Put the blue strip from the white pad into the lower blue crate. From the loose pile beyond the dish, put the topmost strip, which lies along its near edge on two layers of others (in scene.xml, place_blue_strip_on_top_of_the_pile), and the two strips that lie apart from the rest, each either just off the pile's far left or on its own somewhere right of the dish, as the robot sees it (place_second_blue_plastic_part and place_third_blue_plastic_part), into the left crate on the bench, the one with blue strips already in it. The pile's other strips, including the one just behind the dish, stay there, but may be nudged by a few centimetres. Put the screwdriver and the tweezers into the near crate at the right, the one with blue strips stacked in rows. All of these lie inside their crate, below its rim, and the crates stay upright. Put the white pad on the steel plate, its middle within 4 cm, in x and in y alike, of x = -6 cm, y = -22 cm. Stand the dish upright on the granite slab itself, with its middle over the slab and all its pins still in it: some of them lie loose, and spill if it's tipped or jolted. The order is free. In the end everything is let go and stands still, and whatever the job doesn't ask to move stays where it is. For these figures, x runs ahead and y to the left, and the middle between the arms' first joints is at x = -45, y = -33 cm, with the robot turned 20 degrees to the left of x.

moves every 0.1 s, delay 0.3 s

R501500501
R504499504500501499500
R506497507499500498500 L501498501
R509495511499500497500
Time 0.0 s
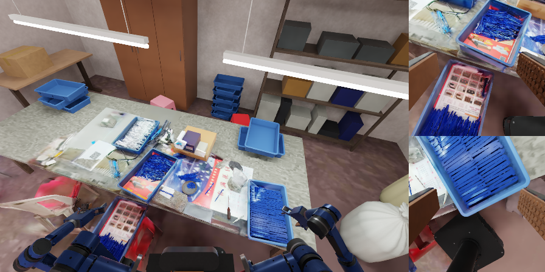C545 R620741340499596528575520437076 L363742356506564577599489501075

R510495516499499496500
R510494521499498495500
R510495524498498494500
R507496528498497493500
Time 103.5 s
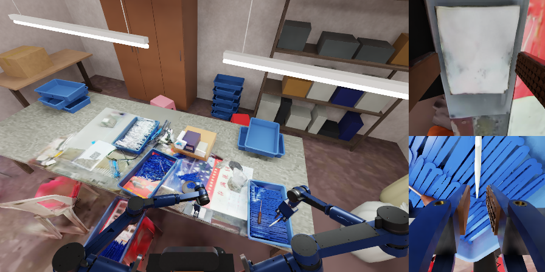C545 R628796358489599493550500414017 L500820379499600500532500595073

hold
hold
hold
L498500501
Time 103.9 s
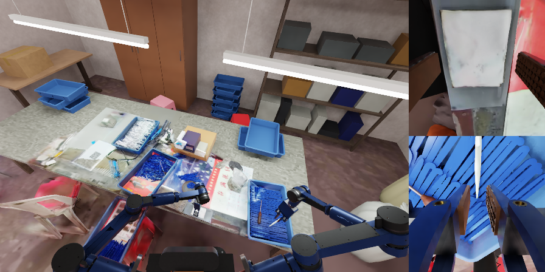C545 R628796358489599493550500414017 L500817379500600500532500595073

L492499505
L483497511
L473496516
L465494519
L458493520
L450492520
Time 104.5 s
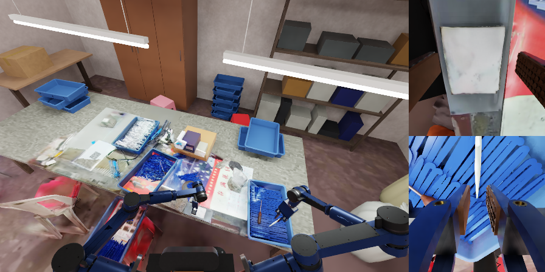C545 R628796358489599493550500414017 L495816382500600500532500595073

L445491517
L440489514
L438488510
L436487504
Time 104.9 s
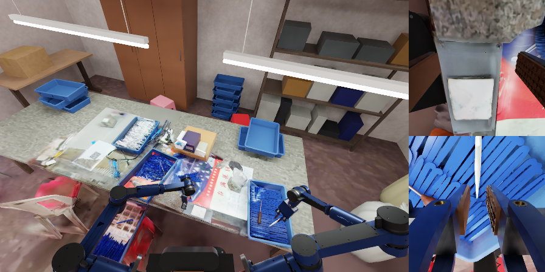C545 R628796358489599493550500414017 L476813389499600500532500595073

L435486500
L438486493
L441486488
L447486484
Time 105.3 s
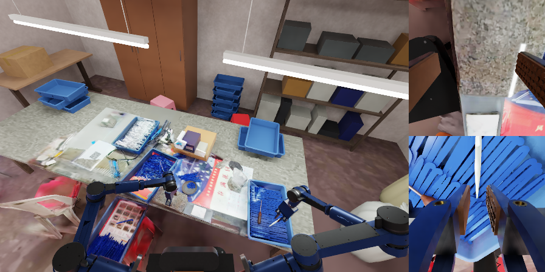C545 R628796358489599493550500414017 L450807391500600500532500595073

L453487482
L459489481
L466491482
L474492485
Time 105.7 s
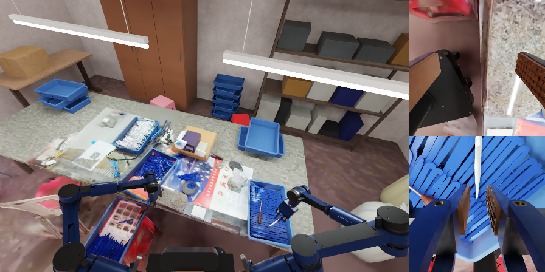C545 R628796358489599493550500414017 L426801385500600500532500595073

L481494488
L490497494
L496498498
hold
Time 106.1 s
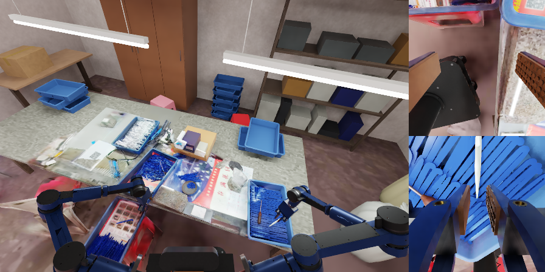C545 R628796358489599493550500414017 L413798377499600500532500595073

hold
hold
hold
R496501502501501501500
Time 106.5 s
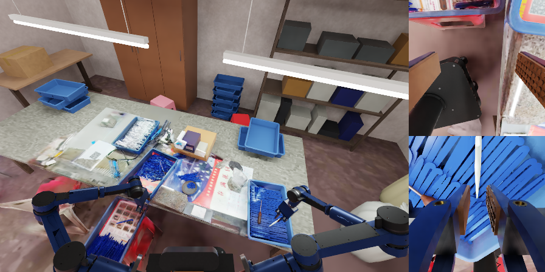C545 R628796358489599493550500414017 L411797376499600500531500595073

R484504508501504504500
R468506515501508508500
R452508522502512511500
R439508528501516514500
R428507533500519518500
R416504537499523521500
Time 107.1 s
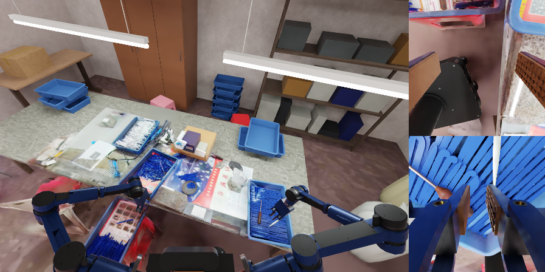C545 R618797363480598497542506409017 L411797376499600500531500595073

R410500539496526522500
R409497539493528523500
R408494540490530525500
R410492540487532526500
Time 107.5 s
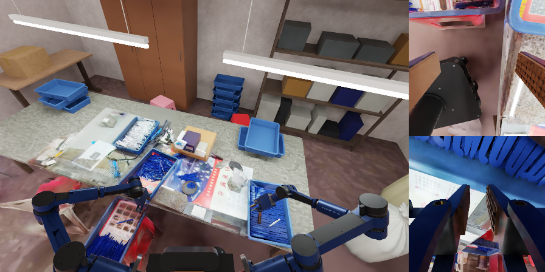C545 R585799378453588508507512401017 L411797376499600500531500595073

R413492539483533526500
R422494537481533525500
R427498532479534525500
R434502528477534524500
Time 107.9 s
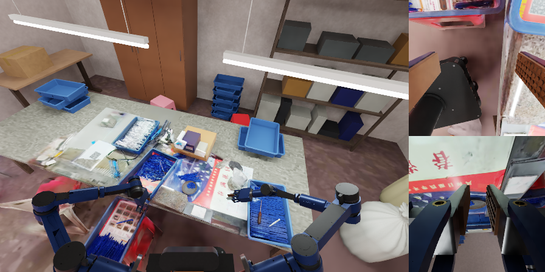C545 R546795397430567524458488410017 L411797376499600500531500595073

R443507521476532522500
R451513515476531521500
R458518508477529519500
R464520501478526516500
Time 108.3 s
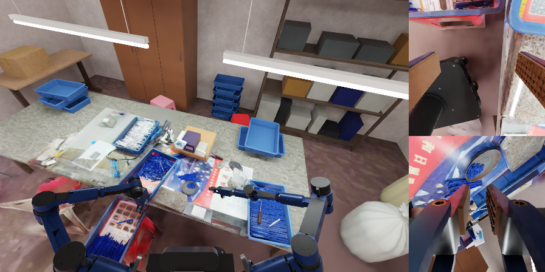C545 R517795411426551543433442453017 L411797376499600500531500595073

R473521497480525513500
R478521491483521510500
R481520488485517509500
R486517488488514507500
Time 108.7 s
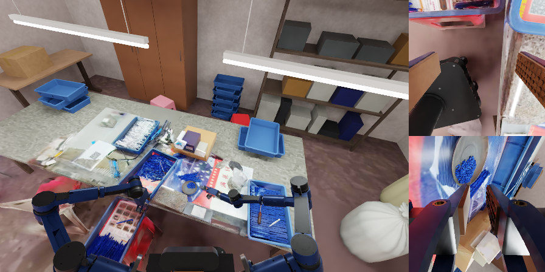C545 R501802416435550558443418508017 L411797376499600500531500595073

R491512490491510504500
R495507494495506502500
R497503498498502501500
hold
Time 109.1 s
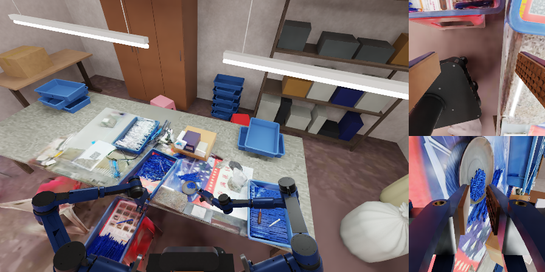C545 R495810412445556562459417538017 L411797376499600500531500595073

hold
hold
hold
R499503500
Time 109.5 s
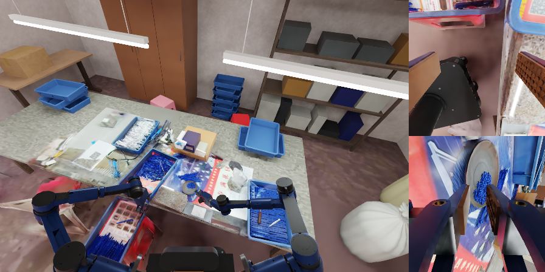C545 R494812411446557562462418542017 L411797376499600500531500595073

R498507499
R497508499
R498506499
R498505499
R498505500
R498505500
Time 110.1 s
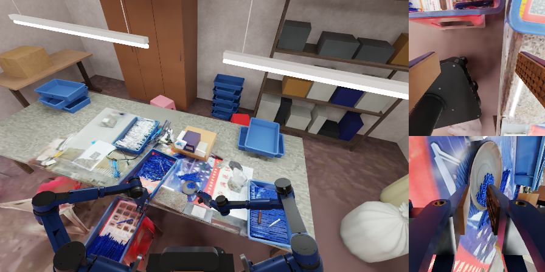C545 R493814411446557562462418543017 L411797376499600500531500595073

R498505499
R498504499
R498504499
R499502500
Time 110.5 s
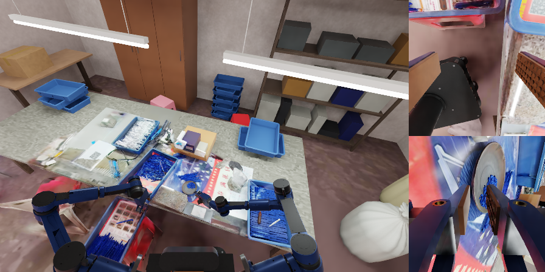C545 R493816411446557562462418543017 L411797376499600500531500595073

R499501501
R498501502
R498501502
R498501502
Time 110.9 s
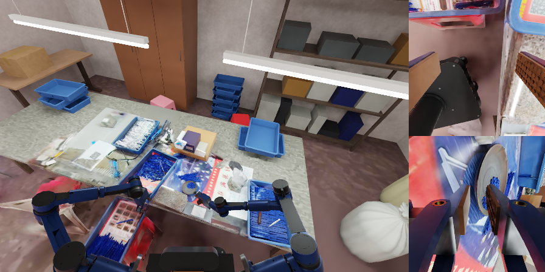C545 R492817410446557562462418543017 L411797376499600500531500595073

R499501502
R499501501
R499501502
R498500502
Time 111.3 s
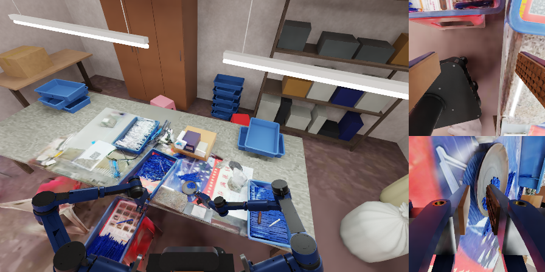C545 R492818411446557562462418543017 L411797376499600500531500595073

R498500502
R499501502
R499501501
R498501501
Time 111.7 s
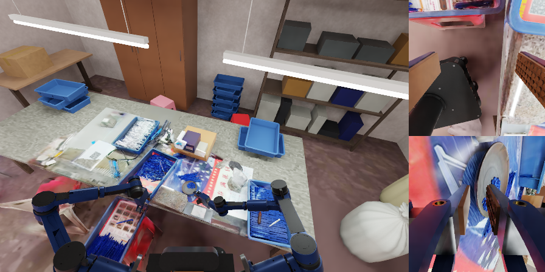C545 R491818412446557562462418543017 L411797376499600500531500595073

R498501502
hold
hold
hold
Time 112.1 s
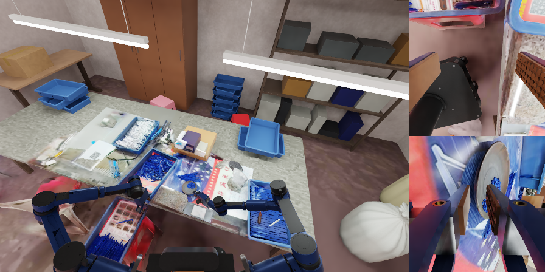C545 R490819412446557562462418543017 L411797376499600500531500595073

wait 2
R498501503
R497502505
R497502504
R497502503
R497501504
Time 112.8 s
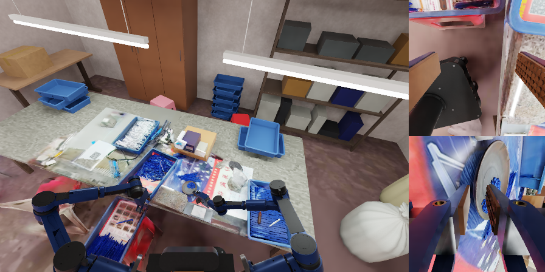C545 R490819414446557562462418543017 L411797376499600500531500595073

R498500504
R498500502
hold
R500501500
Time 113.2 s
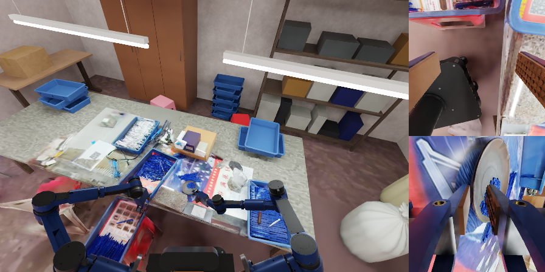C545 R489820415446557562462418543017 L411797376499600500531500595073

R500501501500500500495
R500501500500500500495
R500502500500500500495
R500503500500500500495
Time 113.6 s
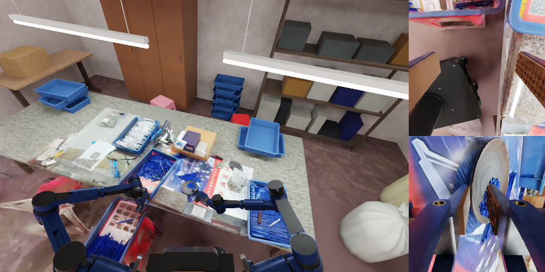C545 R488820416446557562462418543016 L411797376499600500531500595073

R500502500500500500495
R500502500500500500495
R500502500500500500495
R499502500
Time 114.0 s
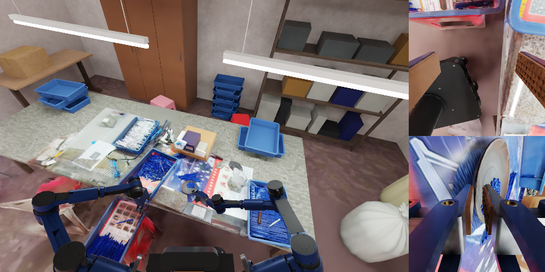C545 R488820416446557562462418543008 L411797376499600500531500595073

hold
hold
R500500500500500500507
R500499500
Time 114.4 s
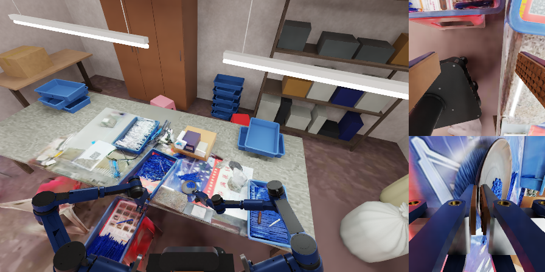C545 R488821416446557562462418543003 L411797376499600500531500595073

R500497500
R500496500
R500496500
R500496500
R500496500
R500496500
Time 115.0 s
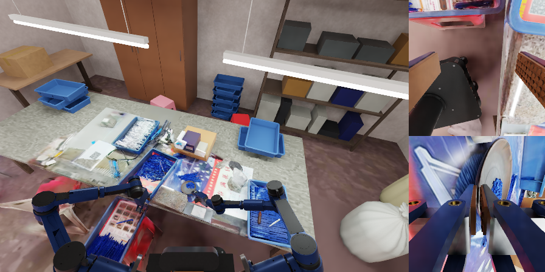C545 R487820415446557562462418543003 L411797376499600500531500595073

R500497500
hold
hold
hold
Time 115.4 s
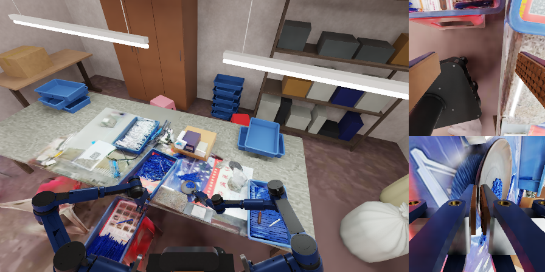C545 R487819415446557562462418543003 L411797376499600500531500595073

hold
R500495500500500500490
R500489500500500500514
R500486501500500500496
R500487500500500500495
R498489497501499500495
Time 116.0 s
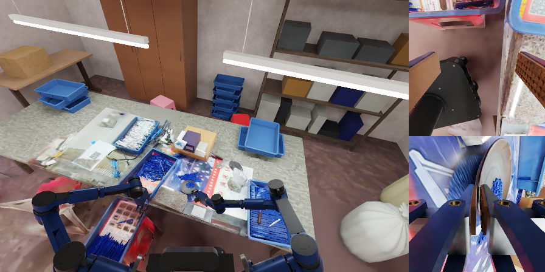C545 R487817415446557562462418543004 L411797376499600500531500595073

R496491494
R495495492500498500500
R493498490500497500500
R494500490500497500500
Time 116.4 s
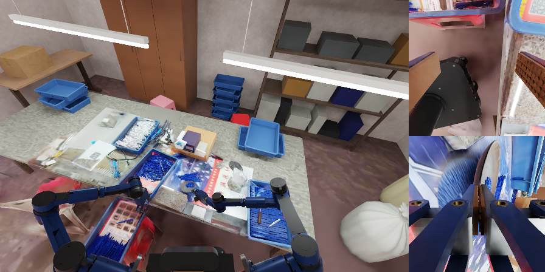C545 R487812414445557561462418543001 L411797376499600500531500595073

R493500489
R493500489500497500500
R493500488500497500500
R494500489500498500500
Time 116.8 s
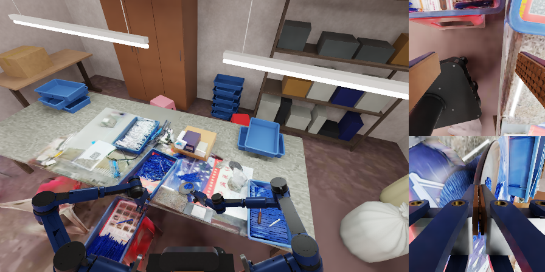C545 R484811410443557560461418541001 L411797376499600500531500595073

R492500489500497500500
R493500489500497500500
R493500489499497500500
R493500489500497500500
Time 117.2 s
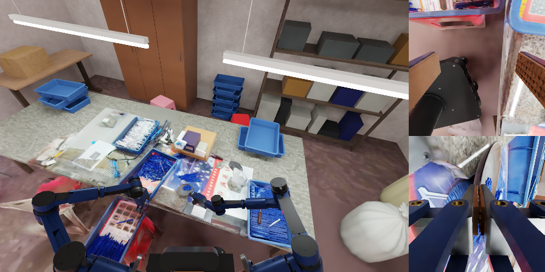C545 R482811406441557558459418539001 L411797376499600500531500595073

R493500489500498500500
R493500488500497500500
R493500489
R493500489500498500500
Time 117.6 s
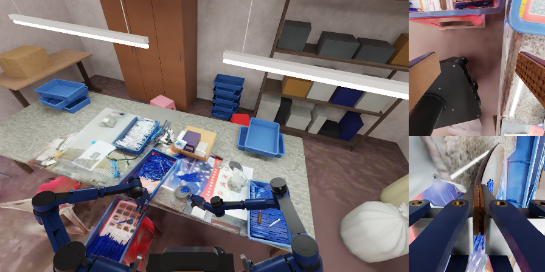C545 R479811401439557555457418537000 L411797376499600500531500595073

R492500488500497500500
R500500500500500500500
R500500500500500500500
R498500497
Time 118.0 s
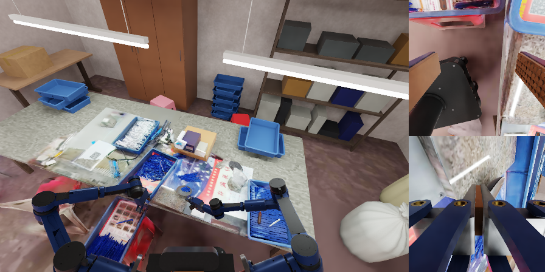C545 R476811397437557553456418536000 L411797376499600500531500595073

hold
R505500503497502500514
R511500506494504501509
R511499507494505501507
R510499507496504500500
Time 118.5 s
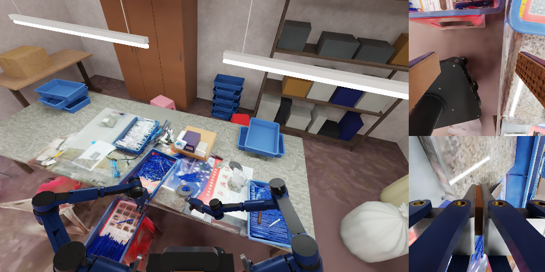C545 R476811395437558552456418537000 L411797376499600500531500595073

R508499505496504500506
R508499506496504501506
R507499506496503501505
R508500506496503500500
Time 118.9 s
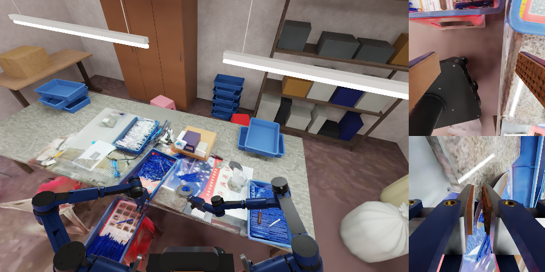C545 R479811397439561551459421546008 L411797376499600500531500595073

R507500505496503500500
R505500504497502500500
R503500505498502500500
R502501506498502500500
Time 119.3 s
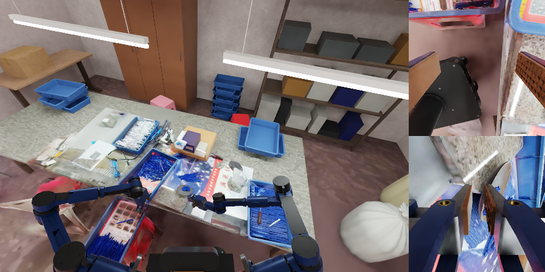C545 R482811399441564550461424552013 L411797376499600500531500595073

R501501505498502501500
R501501505498502501500
R501501505498502500500
R500501504
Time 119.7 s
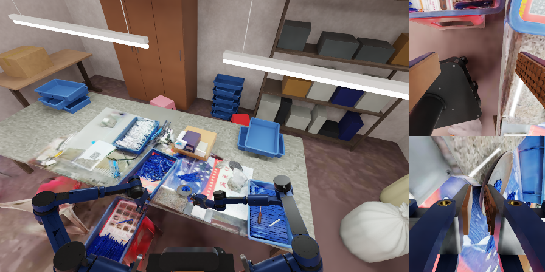C545 R484811401443566549463426556013 L411797376499600500531500595073

R500501503498501500500
R500501503
R500500503499501500500
R501500502499501500500
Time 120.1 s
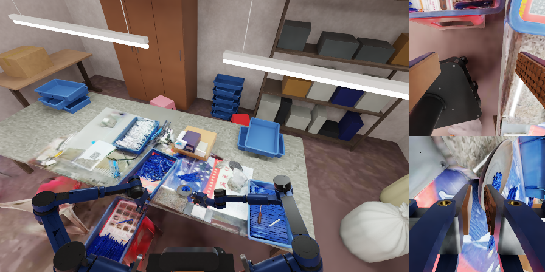C545 R485812404444567549465428559013 L411797376499600500531500595073

R501500503499501500500
R500501503499501500500
R501501503499501500500
hold
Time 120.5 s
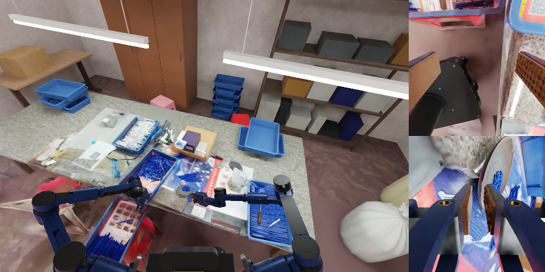C545 R485812405445568548466429561013 L411797376499600500531500595073

R499500501
R498501501
R499502501
R499502501
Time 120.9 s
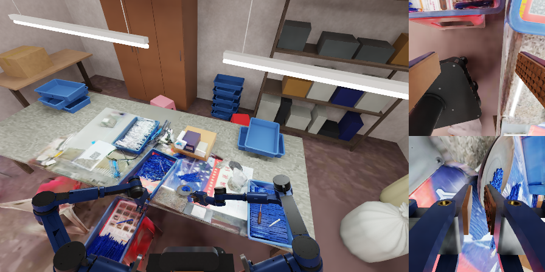C545 R485812406445568548467429562013 L411797376499600500531500595073

R499502501
R498501501
hold
hold
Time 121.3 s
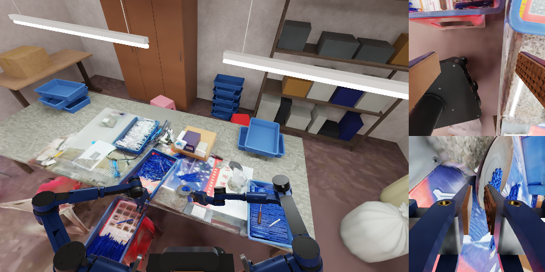C545 R485813406445568548467429562013 L411797376499600500531500595073

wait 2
R499502501
R498503502
R498504502
R498503502
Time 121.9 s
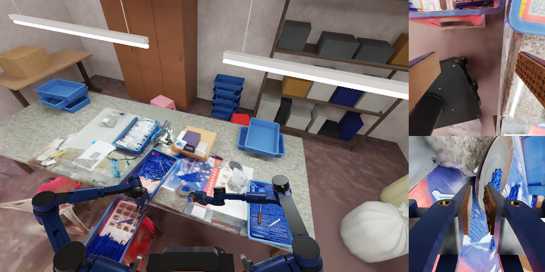C545 R484813407445568548467429562013 L411797376499600500531500595073

R498503502
R498503502
R499502501
R499501501
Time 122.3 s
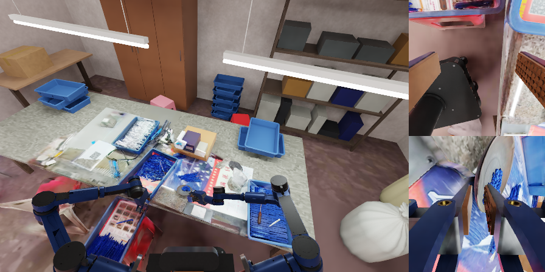C545 R483814408445568549467429562013 L411797376499600500531500595073

R499501501
R498502501
R498502501
R499502501
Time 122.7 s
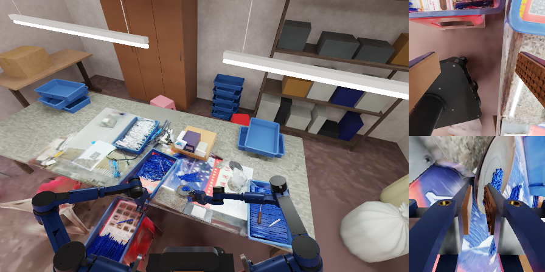C545 R483815408445568549467429562013 L411797376499600500531500595074

R499502501
R499502501
R499501501
R499501500
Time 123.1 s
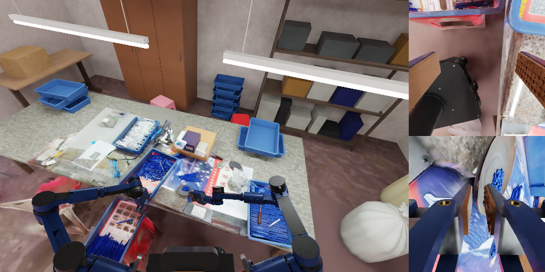C545 R482816409445568549467429562013 L411797376499600500531500595074

R498502501
R498502501
hold
hold
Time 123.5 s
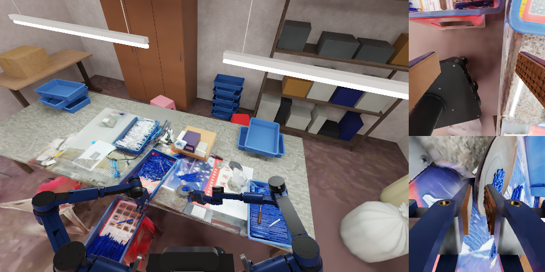C545 R482816409445568549467429562013 L411797376499600500531500595074

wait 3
R499501501
R499502501
R499502501500500500495
R500501500500500500495
